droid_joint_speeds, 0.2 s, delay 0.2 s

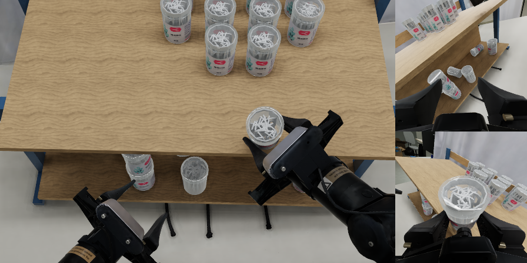R joints 29 69 -54 18 11 -36, 332 -95 337, 78 50 -37, 61 -75 27, 47. L joints -40 63 -29 -45 -6 65, 262 92 241, 75 -52 -40, -66 -66 -37, 64. Camera 5 20 989, 45 -2 -89, -5 -100 0

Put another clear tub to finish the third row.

[-0.50, 0.26, -0.33, 0.45, 0.43, -0.37, 0.97, -0.28, 0.43, 0.00, -0.45, -0.77, -0.41, 0.35]
